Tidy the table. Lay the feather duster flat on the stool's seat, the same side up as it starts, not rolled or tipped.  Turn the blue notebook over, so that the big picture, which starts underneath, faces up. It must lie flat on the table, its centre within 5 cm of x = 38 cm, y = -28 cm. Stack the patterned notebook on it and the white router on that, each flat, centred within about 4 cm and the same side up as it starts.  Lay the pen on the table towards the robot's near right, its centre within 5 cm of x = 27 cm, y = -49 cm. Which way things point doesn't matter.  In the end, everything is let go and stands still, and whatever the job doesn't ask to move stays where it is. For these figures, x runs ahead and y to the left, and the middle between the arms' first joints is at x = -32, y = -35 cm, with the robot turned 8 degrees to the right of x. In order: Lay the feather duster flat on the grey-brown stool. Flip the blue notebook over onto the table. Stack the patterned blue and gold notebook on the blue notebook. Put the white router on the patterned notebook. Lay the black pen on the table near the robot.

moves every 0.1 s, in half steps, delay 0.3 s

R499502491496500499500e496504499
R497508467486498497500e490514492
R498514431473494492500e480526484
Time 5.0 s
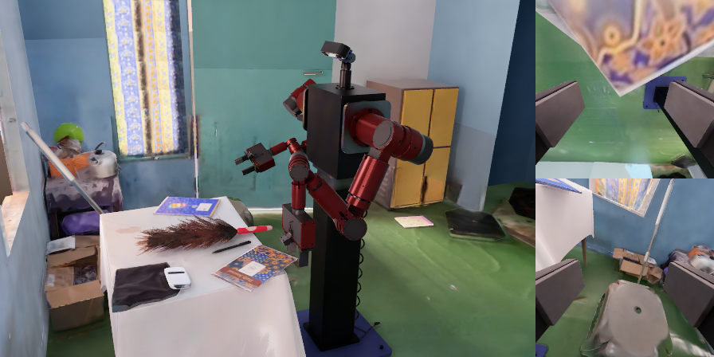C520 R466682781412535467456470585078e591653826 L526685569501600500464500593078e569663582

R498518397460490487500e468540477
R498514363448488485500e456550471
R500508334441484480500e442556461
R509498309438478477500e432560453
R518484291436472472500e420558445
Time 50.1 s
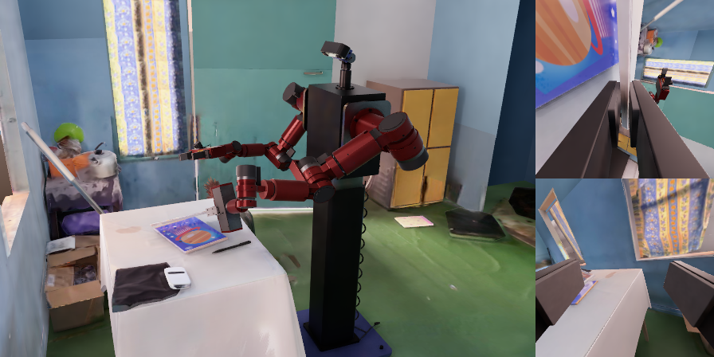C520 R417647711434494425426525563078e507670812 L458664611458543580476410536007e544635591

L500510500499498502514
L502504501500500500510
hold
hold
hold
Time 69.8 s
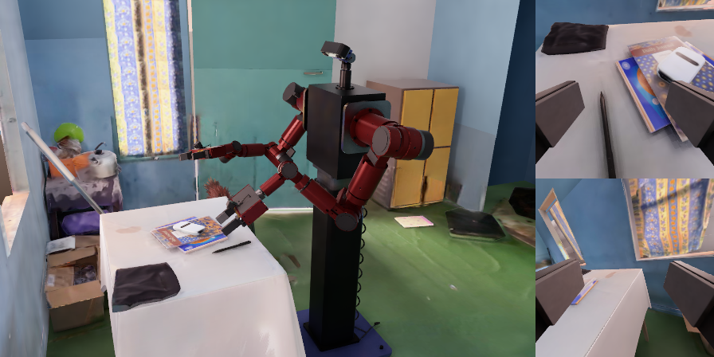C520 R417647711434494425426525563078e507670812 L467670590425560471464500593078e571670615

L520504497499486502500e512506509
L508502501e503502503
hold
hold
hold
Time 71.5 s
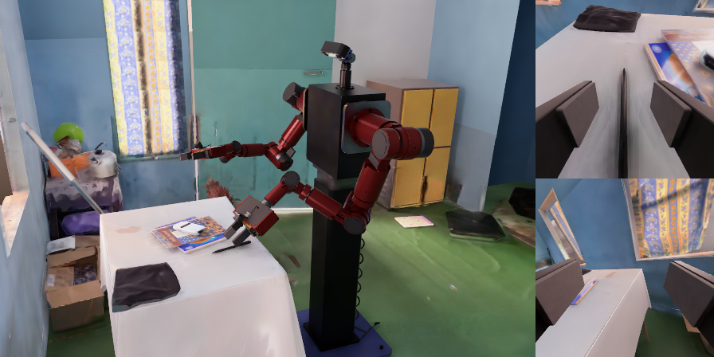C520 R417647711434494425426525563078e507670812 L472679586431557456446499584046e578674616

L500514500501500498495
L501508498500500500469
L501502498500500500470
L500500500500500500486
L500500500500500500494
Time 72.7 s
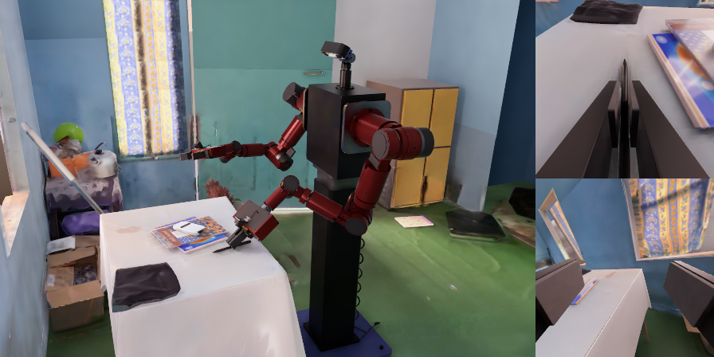C520 R417647711434494425426525563078e507670812 L472681586431557456446500584007e579674616

L497474501
L497474501
L500474500
L500474500
L497474501
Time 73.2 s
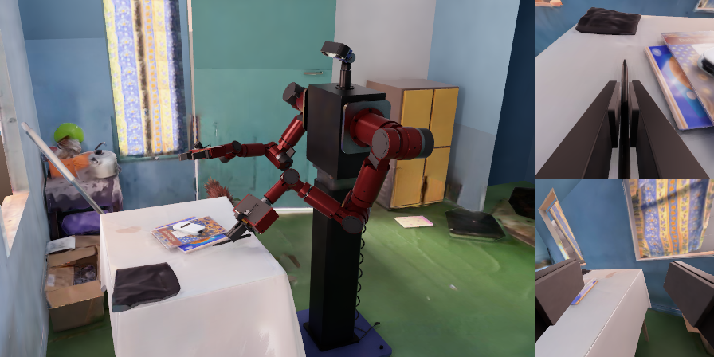C520 R417647711434494425426525563078e507670812 L472675586431557456446500584007e576673617

L497476501
L500478500
L500488500
hold
hold
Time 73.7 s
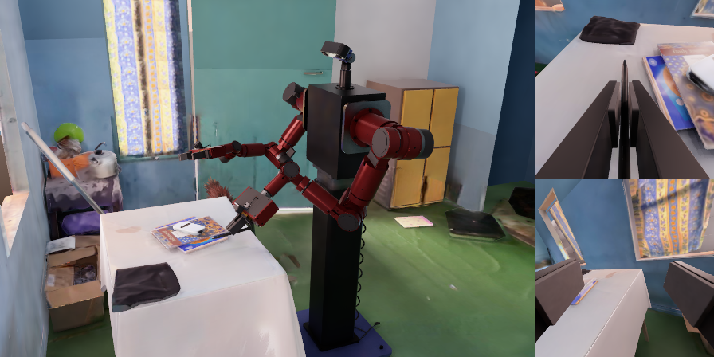C520 R417647711434494425426525563078e507670812 L472669586431557456446500584007e573671617

hold
L489500511500504500494e496498499
L462498539497516501494e488492498
L429498576497530501494e474484497
L406500610496542500494e461476496
L396498636496550500494e452468497
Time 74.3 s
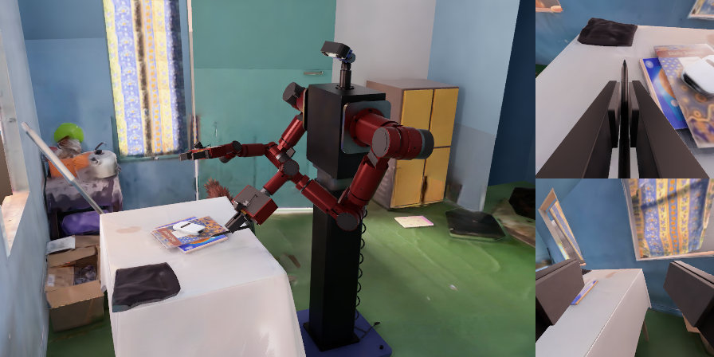C520 R417647711434494425426525563078e507670812 L468668590428557459451500587007e570669617

L397502656496554500494e446460497
L407506664497556501494e444456496
L423512661498554499494e443450498
L439514650499548497494e445446499
L454514630501542498494e449446500
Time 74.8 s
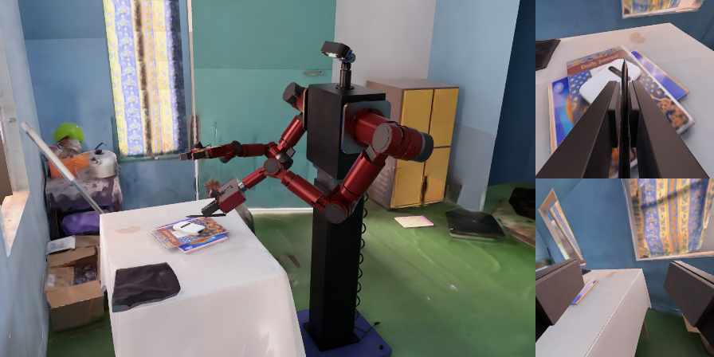C520 R417647711434494425426525563078e507670812 L442670628417556496497503600007e559661616

L465514604501534498494e457448501
L472514579501526498494e463452501
L479508556503520499494e470458500
L487506536503514499494e478470500
L491504518500506500494e489482500
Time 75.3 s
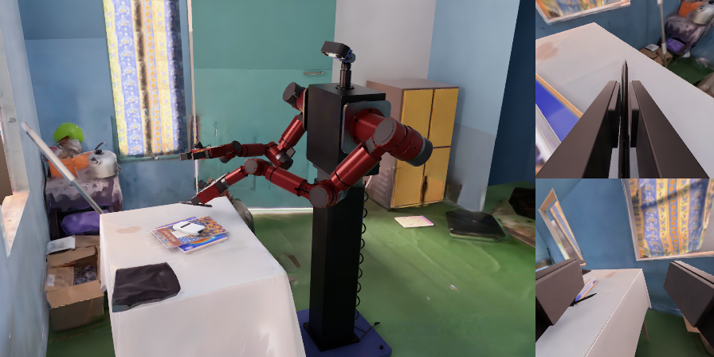C520 R417647711434494425426525563078e507670812 L430675661423557527533501594007e547649616

L496500505e496492500
hold
hold
hold
hold
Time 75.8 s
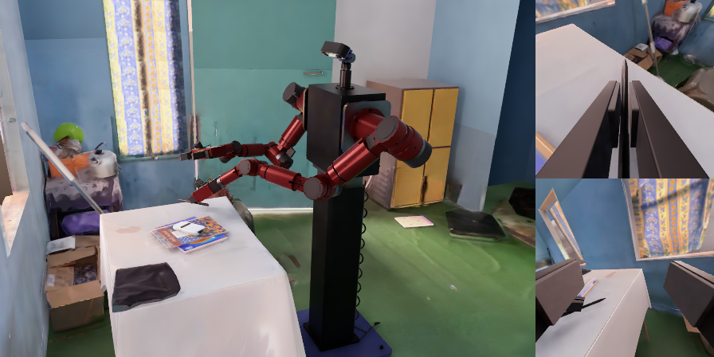C520 R417647711434494425426525563078e507670812 L428676666425557532539500592007e544644616

L500506500
L500514500
L503518499
L503518499
L500518500
L500518500e497498490
L500516500e498498489
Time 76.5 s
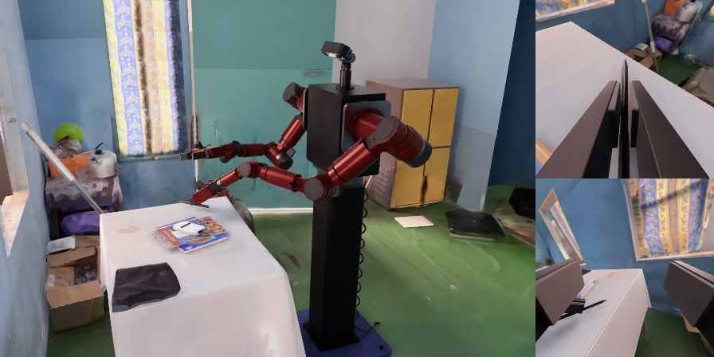C520 R417647711434494425426525563078e507670812 L428679666424557532539500592007e544644616

L500514496
L501506498500502500518
L502502501500502500518
L501502498500500500508
hold
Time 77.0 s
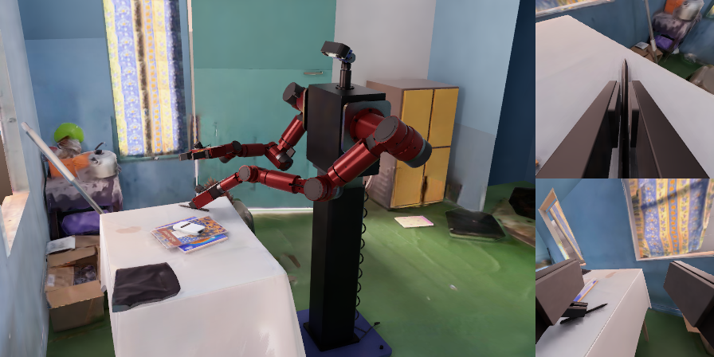C520 R417647711434494425426525563078e507670812 L428682666425557533540500592015e544644615

hold
hold
L503492499500500500507
L505484498500500500507
L507480498500500500512
L508478496500500500510
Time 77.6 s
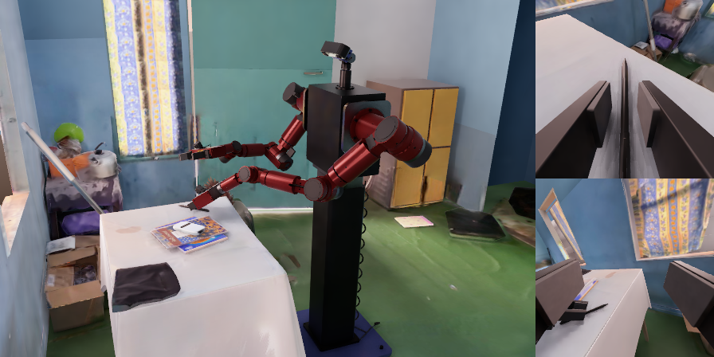C520 R417647711434494425426525563078e507670812 L429681666425557533540500592029e544645614

L508478496500500500513
L508478496500500500510
L508478496500500500512
L506478496500500500509
L506476496500500500512
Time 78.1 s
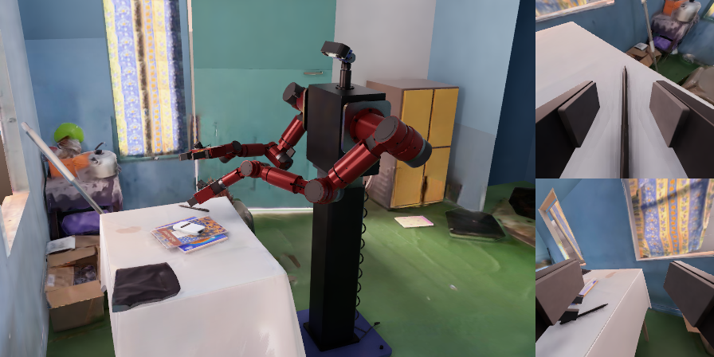C520 R417647711434494425426525563078e507670812 L431675665425557532539500592055e544645612

L508476496499500502510
L507478498499500502511e505506504
L507482498500500500507
L504490501
hold
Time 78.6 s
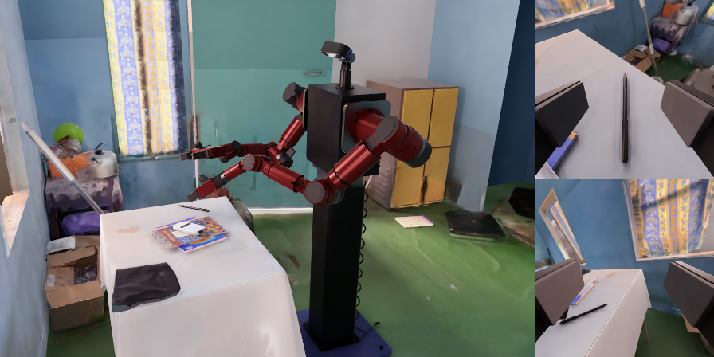C520 R417647711434494425426525563078e507670812 L433670664425557532539501592076e544646611

hold
hold
hold
hold
hold
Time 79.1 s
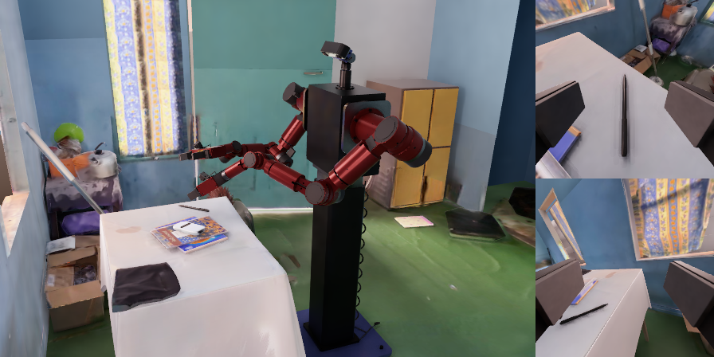C520 R417647711434494425426525563078e507670812 L433668664425557532539500592078e545646611

hold
hold
hold
hold
hold
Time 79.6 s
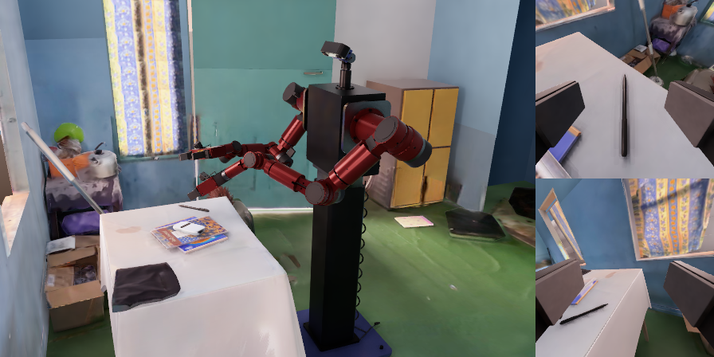C520 R417647711434494425426525563078e507670812 L433668664425557532539500592078e545646611

hold
hold
hold
hold
hold
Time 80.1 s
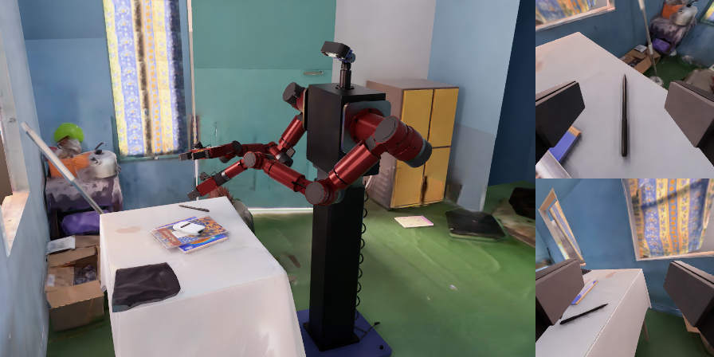C520 R417647711434494425426525563078e507670812 L433668664425557532539500592078e545646611

done
